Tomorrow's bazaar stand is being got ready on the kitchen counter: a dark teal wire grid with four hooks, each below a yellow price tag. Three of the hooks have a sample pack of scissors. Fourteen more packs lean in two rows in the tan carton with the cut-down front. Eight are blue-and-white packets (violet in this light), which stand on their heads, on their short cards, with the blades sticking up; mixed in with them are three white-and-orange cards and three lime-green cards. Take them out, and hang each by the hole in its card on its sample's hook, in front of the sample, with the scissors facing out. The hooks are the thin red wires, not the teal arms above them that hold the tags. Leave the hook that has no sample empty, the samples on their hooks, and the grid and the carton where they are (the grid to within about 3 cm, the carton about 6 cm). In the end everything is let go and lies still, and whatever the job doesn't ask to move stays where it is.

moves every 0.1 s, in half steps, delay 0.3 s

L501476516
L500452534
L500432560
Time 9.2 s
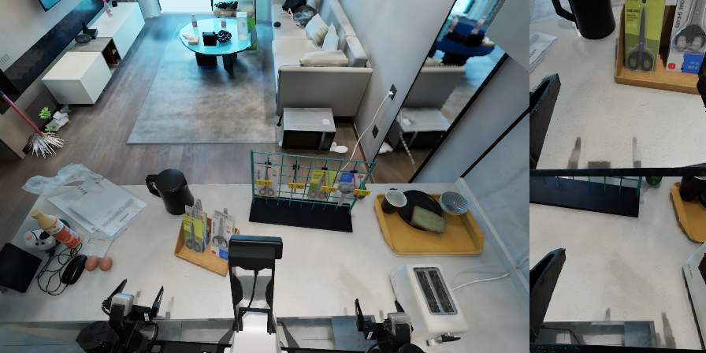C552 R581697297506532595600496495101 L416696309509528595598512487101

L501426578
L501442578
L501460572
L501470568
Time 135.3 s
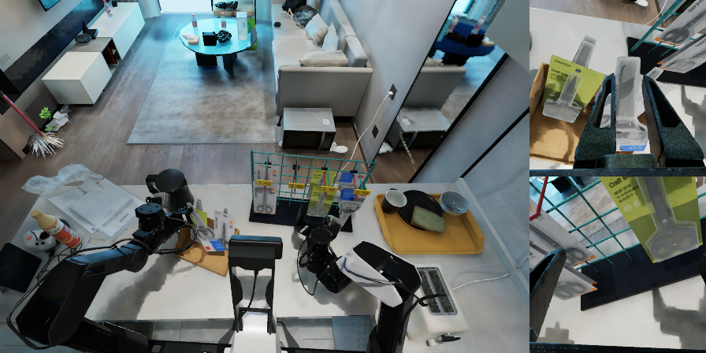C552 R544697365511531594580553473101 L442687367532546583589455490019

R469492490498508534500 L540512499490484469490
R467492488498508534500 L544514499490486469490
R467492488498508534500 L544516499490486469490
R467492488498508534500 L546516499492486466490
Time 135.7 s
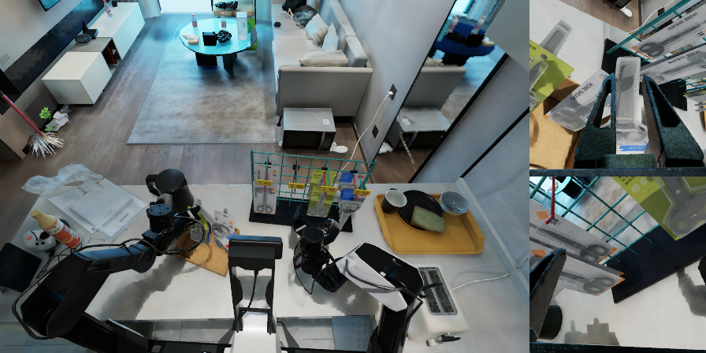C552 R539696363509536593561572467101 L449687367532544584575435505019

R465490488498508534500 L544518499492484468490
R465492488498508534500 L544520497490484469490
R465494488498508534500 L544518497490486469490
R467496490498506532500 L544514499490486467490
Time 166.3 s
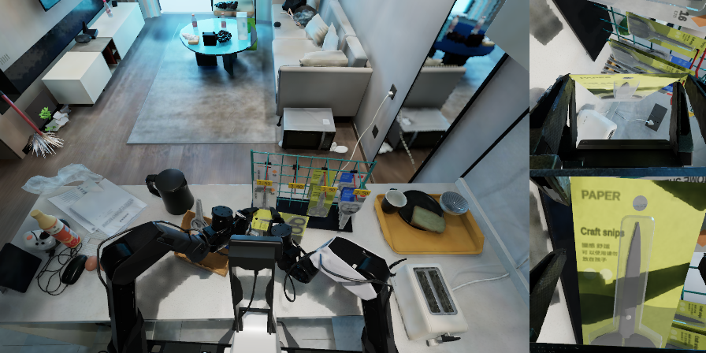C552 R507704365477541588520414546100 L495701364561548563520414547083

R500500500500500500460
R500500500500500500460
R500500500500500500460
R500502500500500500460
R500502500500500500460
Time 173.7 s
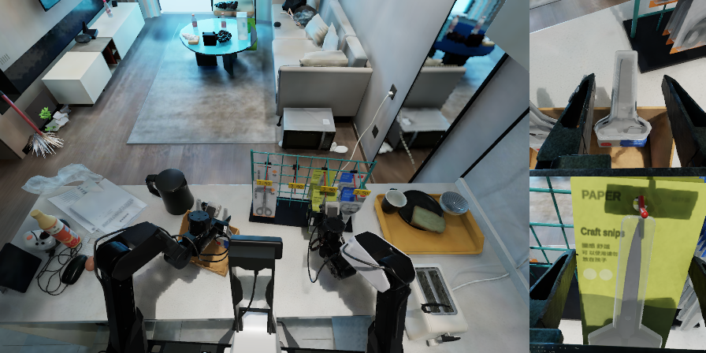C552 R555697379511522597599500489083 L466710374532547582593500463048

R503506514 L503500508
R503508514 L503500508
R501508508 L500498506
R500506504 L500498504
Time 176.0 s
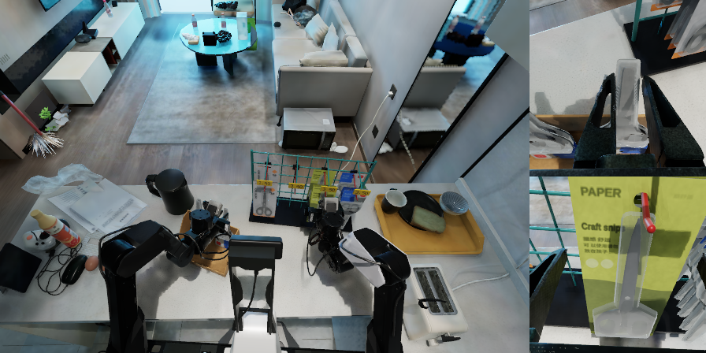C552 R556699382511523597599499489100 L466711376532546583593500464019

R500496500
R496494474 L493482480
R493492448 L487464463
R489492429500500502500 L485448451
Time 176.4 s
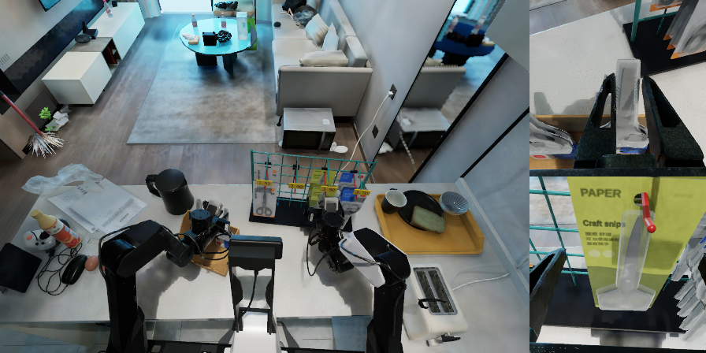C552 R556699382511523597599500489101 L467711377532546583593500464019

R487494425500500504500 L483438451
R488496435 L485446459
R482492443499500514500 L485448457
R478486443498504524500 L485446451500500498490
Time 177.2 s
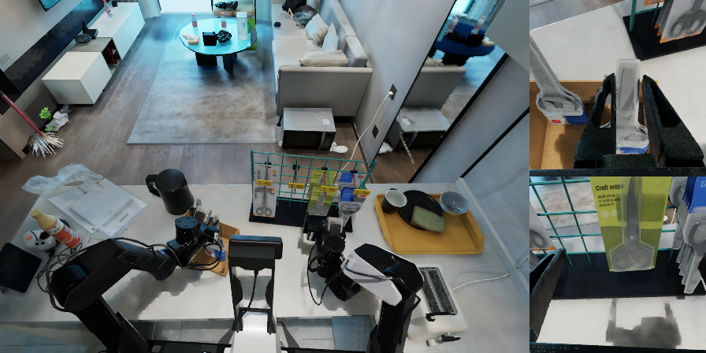C552 R551694361512524596598513485101 L460695361532547582593500464019

R473472490498508534500 L509486489492486468490
R471472490498506534500 L512502499492484470490
R473472492500508534500 L516506501490484469490
R473474492498508534500 L516510501490484469490
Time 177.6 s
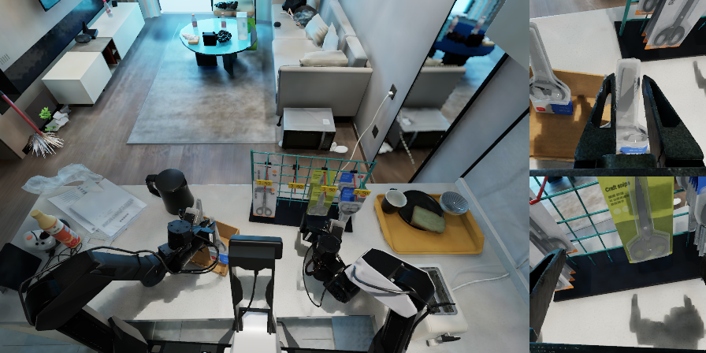C552 R547692359512529595591535478101 L460690356533546583594479474019

R471476492498508534500 L514506501490484471490
R473474492498508534500 L514508501490484471490
R471480490498508534500 L516506501490484469490
R471488490498508532500 L516506501490484469490
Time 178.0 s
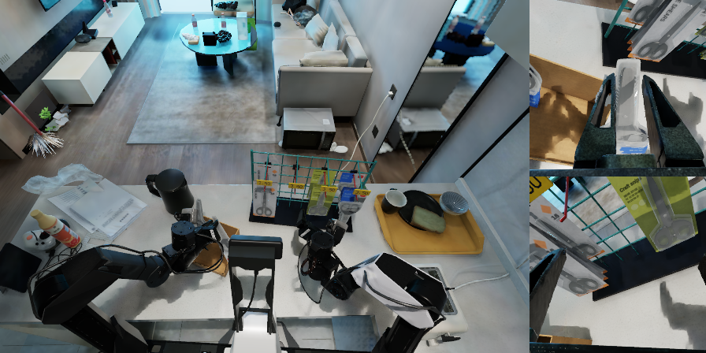C552 R542687357510533594575560470101 L463692357533544583588454490019

R469498490498506532500 L514508501490486469490
R469510488496508532500 L514508501492486468490
R467518488496508532500 L514508501490484469490
R465522488496508530500 L516508503490484469490
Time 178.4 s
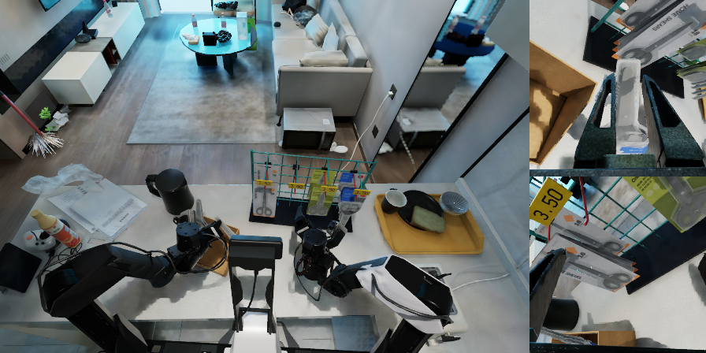C552 R537685355508536593557575466101 L465693357533543584577436503019

R467524488498508532500 L518504505492484468490
R467524488498506532500 L518504503492484468490
R467524488496506532500 L518506503490484469490
R471526486496506526500 L518506503490484469490
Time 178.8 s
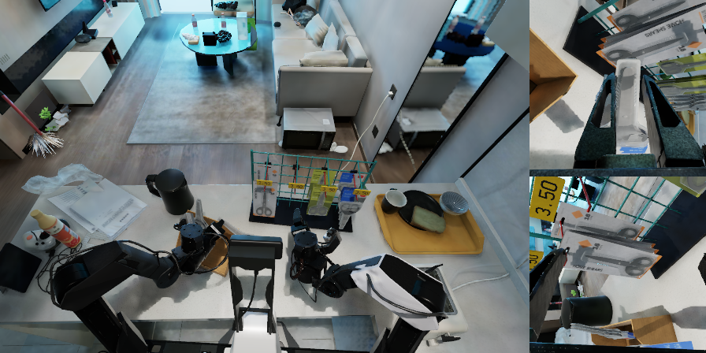C552 R531688353505539592534586462101 L467694358532542585558421517019

R473524486495504522500 L520506503490484469490
R477520490497504520500 L520504503492484468490
R479516491499504518500 L518504503492484468490
R483514493499502512500 L518506505490484467490
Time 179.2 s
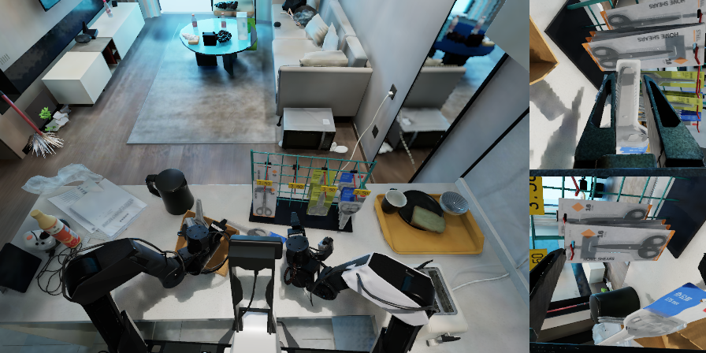C552 R526692351501541591511590459101 L470696359531541586536412530019

R487514493499502508500 L520506505490484467490
R494510506 L526502502494486474490
R499510518 L532502500495490480490
R500512524 L532500498497496488490
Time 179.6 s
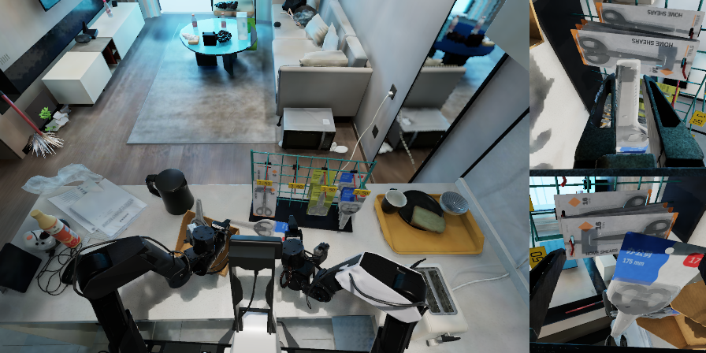C552 R523694350499542591500591458101 L473698359530541586509409540019

R502510524 L522498499
R499512518 L516496497
R501506512 L510496499
R499506510 L510498499
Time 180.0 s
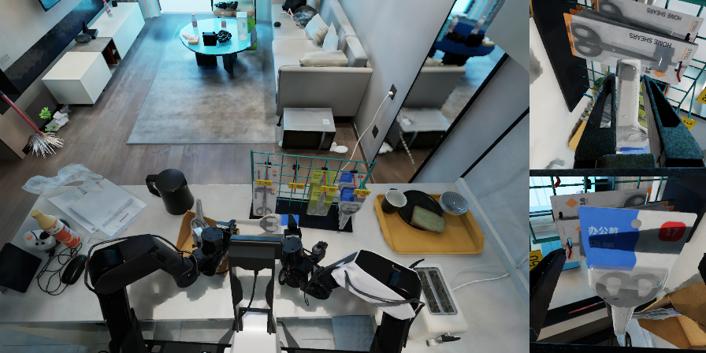C552 R522695353499542591500591458101 L478698359529540587500409542019

R499506514 L510498499
R499508514 L510498497
R501508512 L506496498
R501506512 L504498498
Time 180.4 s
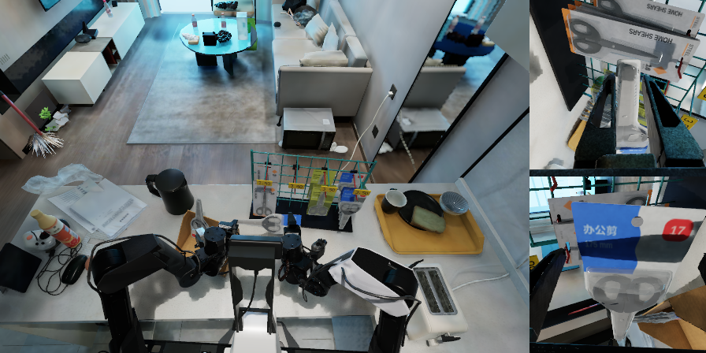C552 R522696355499542591500591458101 L480698359529540587500409542019

R499504508 L504498500
R500502504 L504498500
L502496500
hold
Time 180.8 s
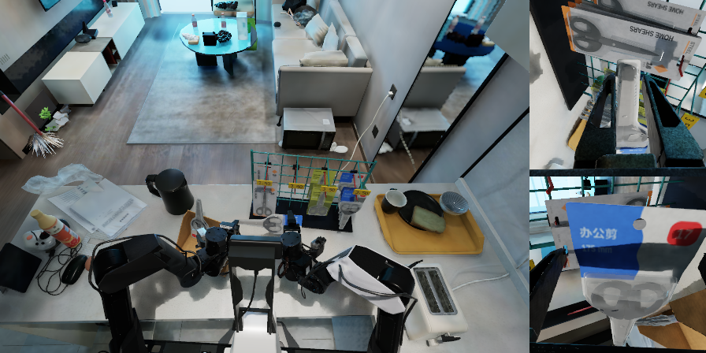C552 R522697357499542591500591458101 L480698359529540587500409542019

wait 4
R500502500500500500460
R500502500500500500460
R498502500500500500460
R500500500500500500460
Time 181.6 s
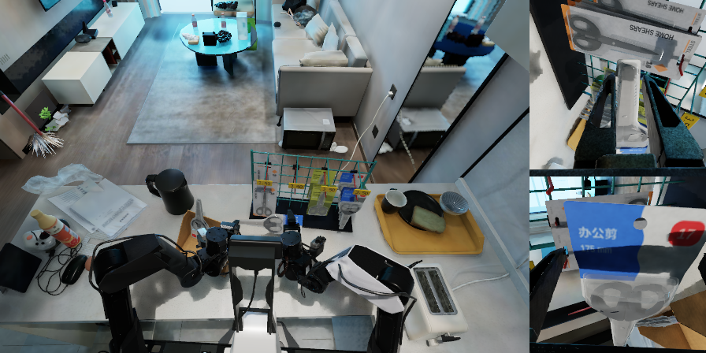C552 R522697358499542591500591458086 L481698359529540587500409542019

R500500500500500500460
R500500500500500500460
hold
hold
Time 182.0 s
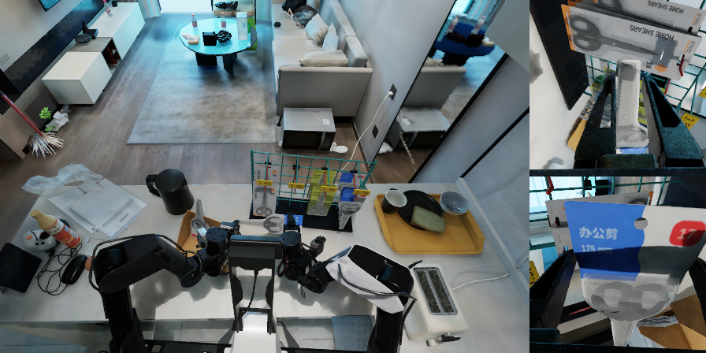C552 R522697358499542591500591458084 L481698359529540587500409542019

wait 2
L500500498500500500530
L498500496500500500530
R510498501499498492490 L481494485500502504522
R522496503501496482490 L462490476502504506500
R534494506502494474490 L453490483505510518500
R543490507504492470490 L453498493508514530500
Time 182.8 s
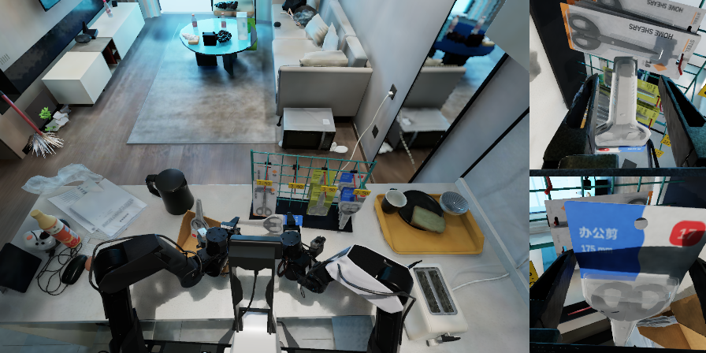C552 R522698358499542591503591458084 L480698358530540587500409542047

R545488507506492470490 L456506507510514533500
R547488507506494470490 L463512511510516533500
R545492507504494468490 L467512514510516533500
R545490507504494468490 L467510514510514533500
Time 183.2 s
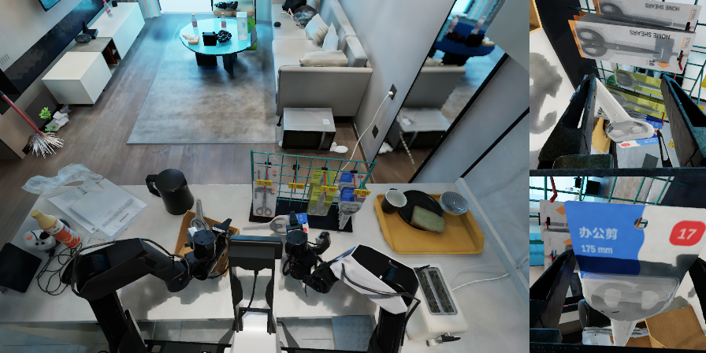C552 R530697359503540592527588461084 L472696356531540586520409535047

R545490507504492470490 L465510514508514532500
R545490507504492470490 L467510514508516534500
R547490509506494468490 L465510514510514533500
R547490509506494468490 L467512514510514531500
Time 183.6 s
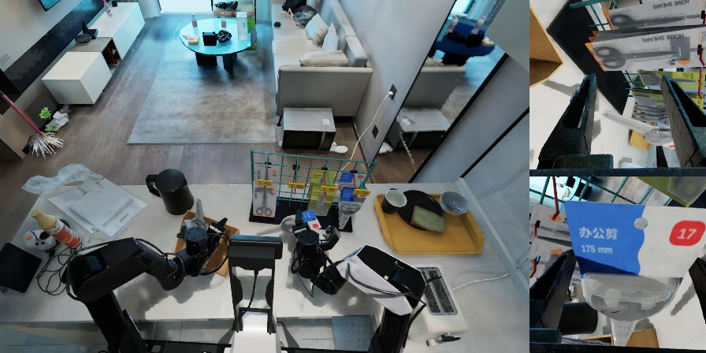C552 R538696360506537593551579465084 L467698359533541585545414524047

R549492507504494468490 L467512514508514534500
R549490507504494468490 L465510514508514534500
R551488507506494468490 L465508516510516531500
R553488508506492468490 L465506518512514531500
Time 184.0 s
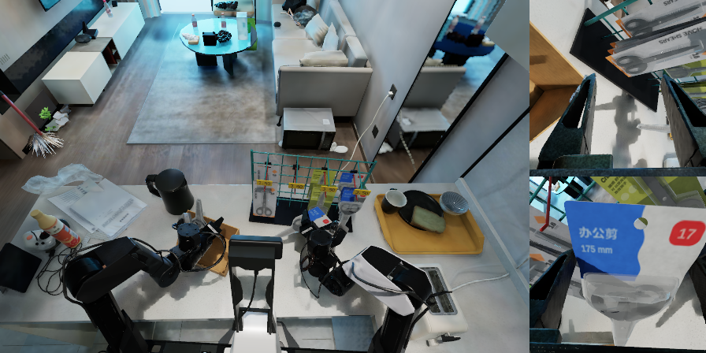C552 R546696362510533594571563470084 L462700362533543584567427511047

R555490508504494468490 L463510519510514533500
R557490508504494468490 L463514519508516534500
R555488506506494468490 L459514519508514534500
R559488506506494468490 L461512519510514533500
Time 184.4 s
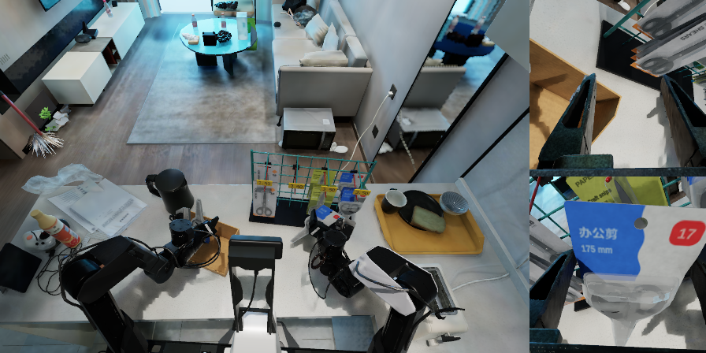C552 R556694363511528595587543477083 L457702365534544583583445495047

R557492508504494468490 L461514519510514531500
R559492508504494468490 L461514519508514532500
R555492508504496472490 L461514519508514534500
R555492508504498476490 L461516517508514534500
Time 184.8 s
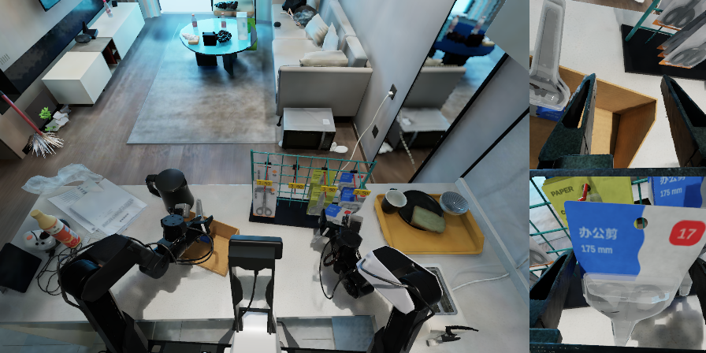C552 R566693365511523597597520484083 L450703368534545583592467480047

R549492511503498482490 L461518521508514532500
R543494511503500488490 L463518521506512528500
R527496508502500494490 L475514514501506516500
R519498511 L481510513501502508500
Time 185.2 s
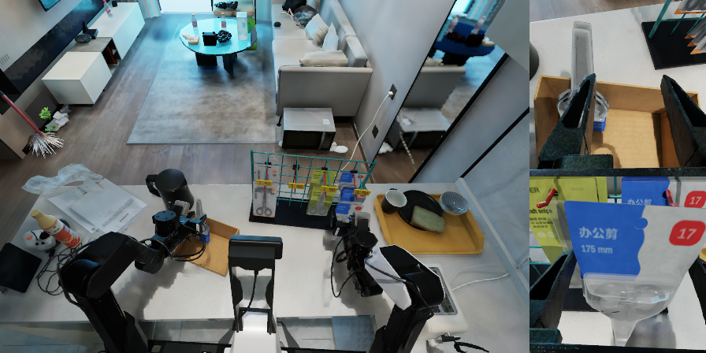C552 R575692367511520597599503489083 L444705372533546582594491467047

R515500513 L485510517
R515502513 L483512517498500504500
R509500507 L489510509
R507500508 L491508509
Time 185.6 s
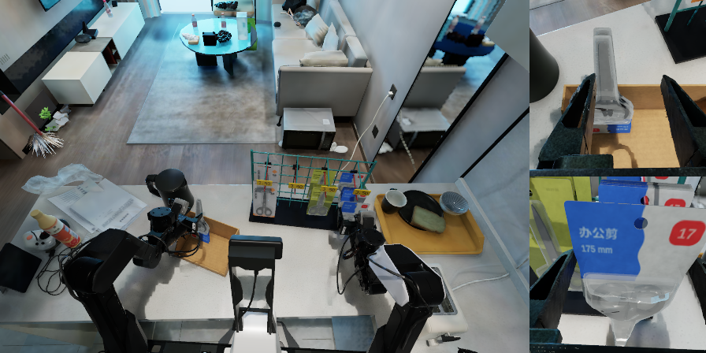C552 R579692369511519598599500489083 L440706375533547582593499463047

R505500512 L493508511
R505502514 L491510511
R503502514 L491510509
R503502512 L491508509
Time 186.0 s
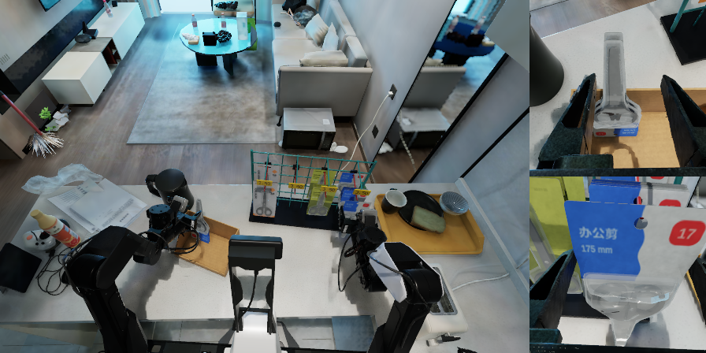C552 R581693370511519598599499489083 L439707378533547582593500463047

R501498508 L492508507
R500496504 L494506502
R500496502 L496508498
L496508498
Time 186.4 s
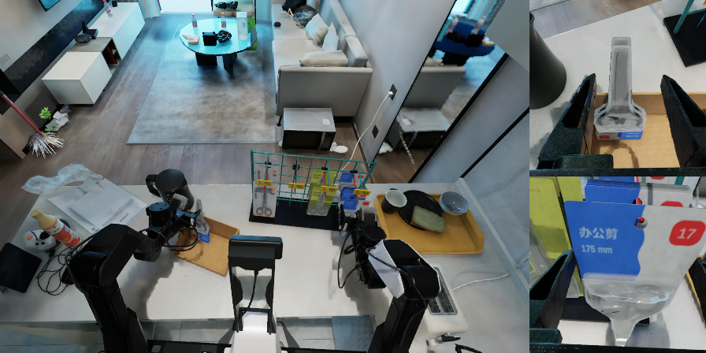C552 R581694372511519598599499489083 L438707380532547582593500463047

L496506498
L496506498
L498504498
L498504498
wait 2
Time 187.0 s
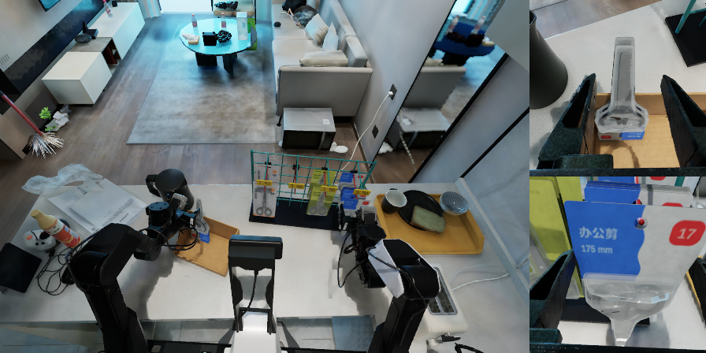C552 R581693372511519598599500489083 L438708380532548582593500463047

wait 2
R502502502 L502500502
R502502506 L504500504
R505506510 L504502506
R505510512 L505502508
R503510512 L507502508
R503508514 L507504508502500500500
R503508514 L507504508
R503510514 L507502508
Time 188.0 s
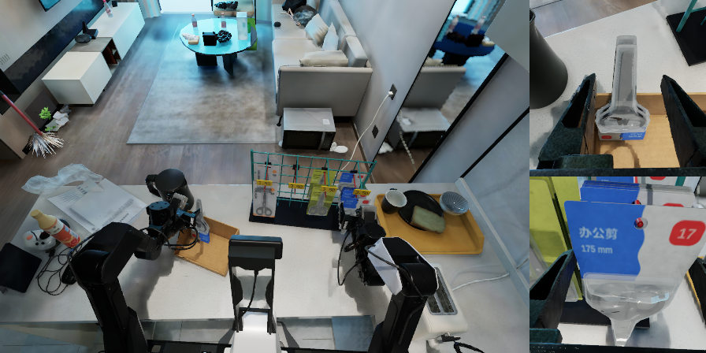C552 R582695374511519598599500489083 L438709381532548582593500463047

R501506514 L505502508
R501502516 L505500510
R503502516 L505502510
R503502516 L507502510
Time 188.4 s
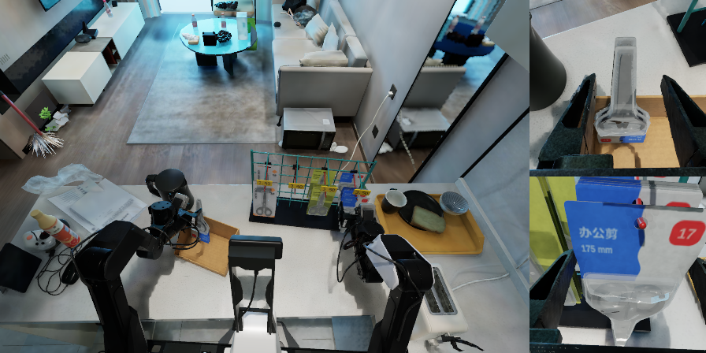C552 R582696377511519598599500489083 L439710382532548582593500463047

R503504514 L507502508
R501504516 L507500508502498498500
R503504516 L505500508
R503504516 L507500508
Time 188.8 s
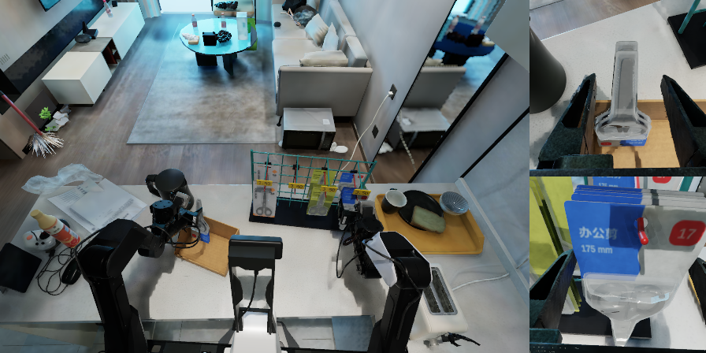C552 R582696380511518598599500489083 L439711383532548582593500463047

R503506514 L505500508
R501508512 L505500508
R500506506 L504500506
R502506502 L504498504
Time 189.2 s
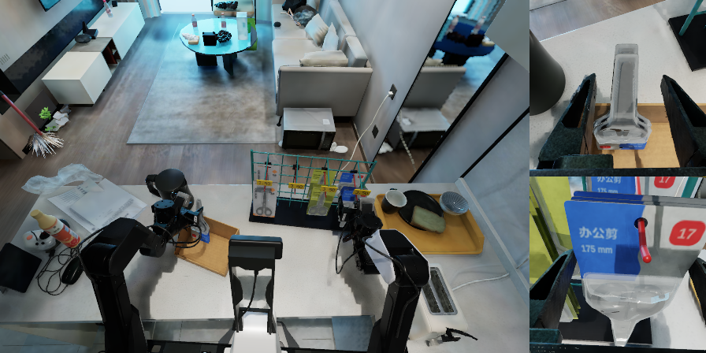C552 R583696383511518598599500489083 L440711384532547582593500464047

R502504500 L502496502
L502496502
L502496502
R500504500 L502496502
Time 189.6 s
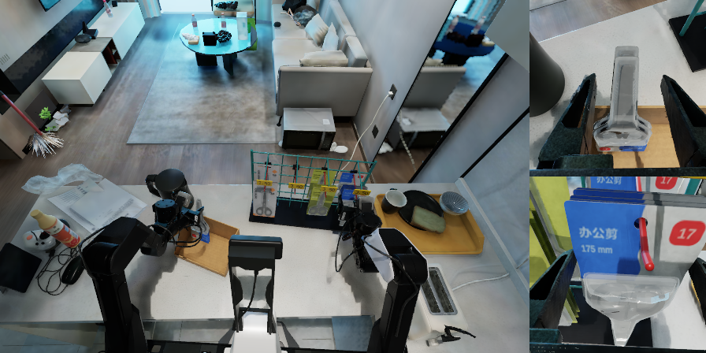C552 R583697384511518598599500489083 L440712385532547582593500464047

hold
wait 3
R500500500500500500519 L500498500500500500460
R500500500500500500518 L500500500500500500460
R500500500500500500515 L500500500500500500468
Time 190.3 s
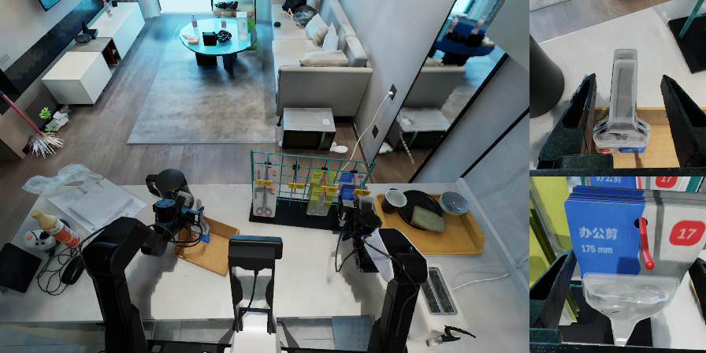C552 R583697384511518598599500489083 L440711385532547582593500464047

L500500498500500500482
L500500498500500500482
L500500500500500500482
hold
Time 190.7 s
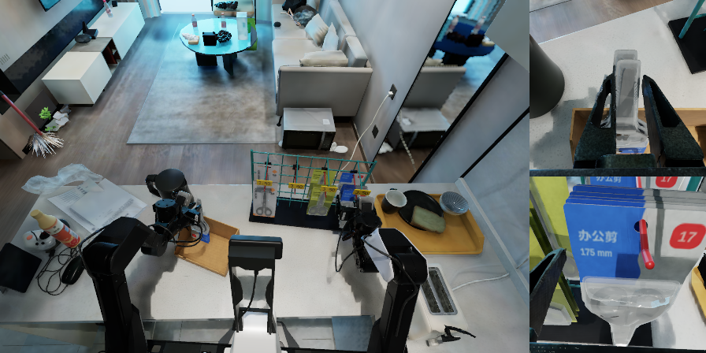C552 R583697384511518598599500489101 L440711385532547582593500464019

R496498474 L493480482
R492494446 L483462463
R484492437499502508500 L479442453
R474490442499504516500 L477432453
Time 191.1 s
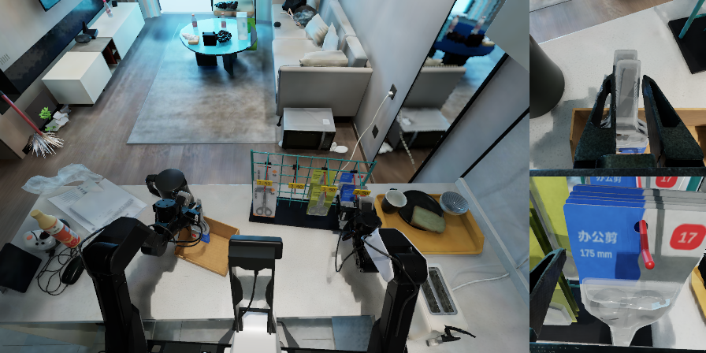C552 R583697383511518598599500489101 L440711384532548582593500464019

R468492444499504520500 L479434453
R477496463501500512500 L486458473
R479496479499502512500 L492456474502498494490
R475500486497506520500 L494450464497496490490
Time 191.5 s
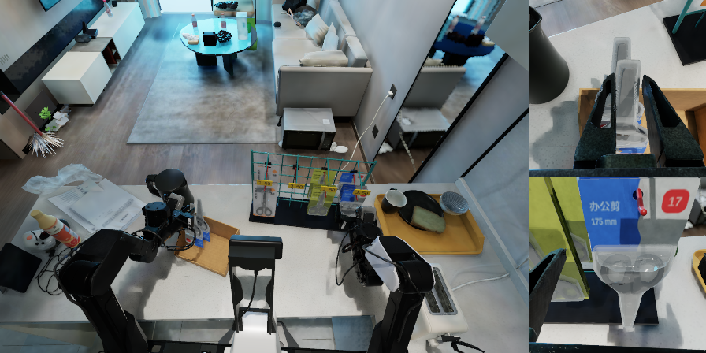C552 R579696371513520597598509485101 L436701375532548582593499464019

R469498486497504522500 L493434460499494488490
R465496486498504526500 L508444475499488480490
R459494487498506532500 L523464486494484472490
R455492487498506534500 L534482492492486468490
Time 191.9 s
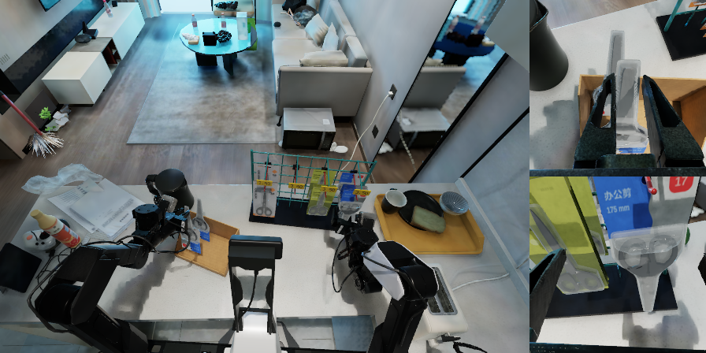C552 R575696368513523597596522482101 L435692368532548582594493467019

R453492487498506534500 L536490496492488468490
R455492487498506534500 L536488500494486468490
R455494487498506534500 L536488500492486468490
R455494487498506534500 L538492499492486468490
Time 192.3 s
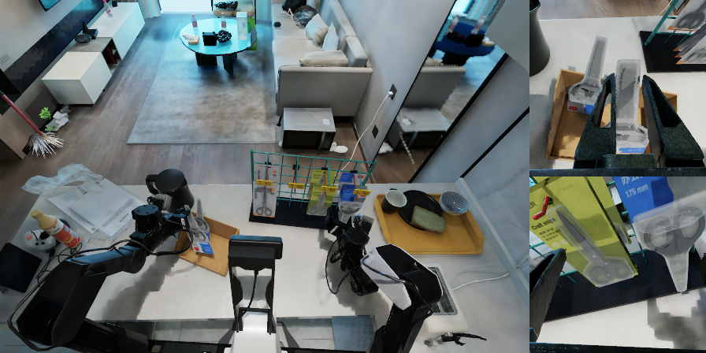C552 R568696365513528595586544475101 L440688366532546583593471480019

R453494487498506534500 L540496499492486470490
R453492485498506534500 L542504497490486471490
R453492485498506534500 L544508495490486469490
R451492483498506534500 L548512497490486469490
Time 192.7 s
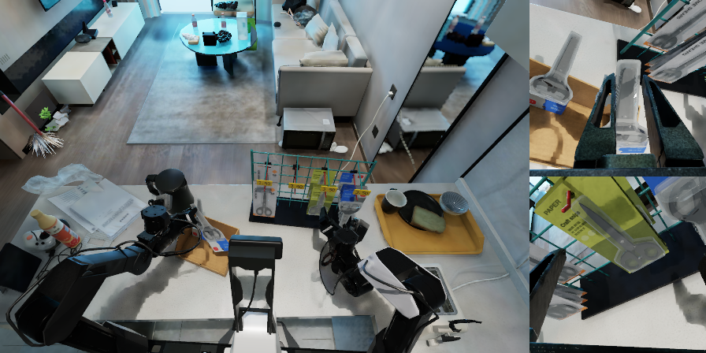C552 R560696363511533594570564469101 L446686366532544584586449494019

R449494483498506534500 L550516497490488469490
R447496484496506532500 L550520497490488469490
R445498484496506532500 L548518497490486471490
R447496484496506532500 L550516497490486471490
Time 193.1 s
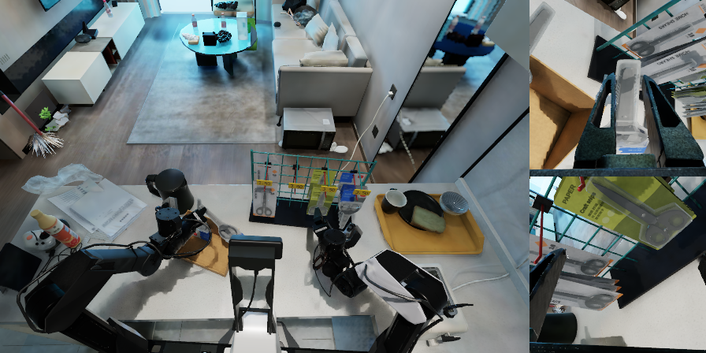C552 R551695360508536593549580465101 L455688365532543585571430509019

R449496483496506530500 L550514497492486468490
R453498485498504528500 L550514499492486468490
R455498487498504526500 L550516499490486469490
R463500488497504520500 L550516499490486469490
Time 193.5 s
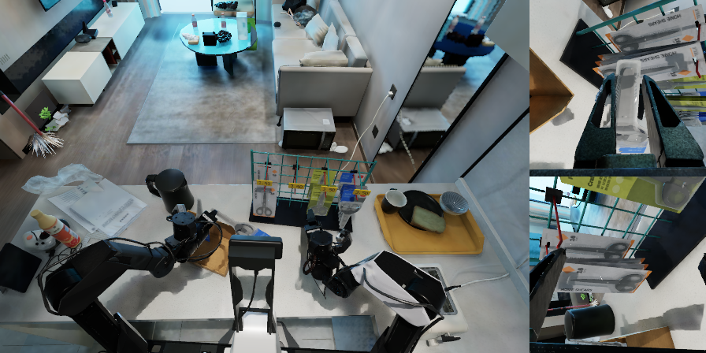C552 R541694357505540592526588460101 L463691365531542585551417522019

R467498490499504518500 L548514499492486468490
R473498490499502516500 L548514497492486468490
R477500492499502512500 L548516497490484469490
R483500493499502510500 L548512499492486472490
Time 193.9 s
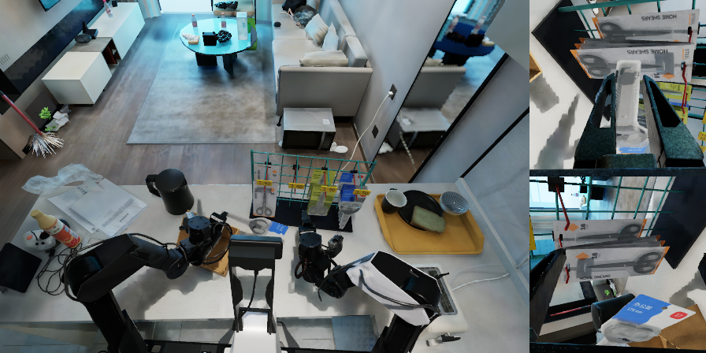C552 R534694355501541591508591459101 L472694364531541586527410533019

R486500495499500508500 L546510499494490476490
R492504507 L540506499497494484490
R497508516 L536506498497496490490
R499512522 L528500498497498492490
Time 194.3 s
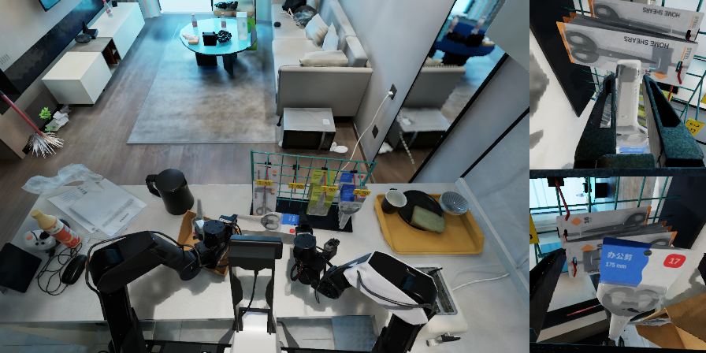C552 R531694354499542591500591458101 L481697364530540587505409541019

R501510522 L522498499
R501508520 L514498501
R499504512 L510496501
R499502510 L508498501
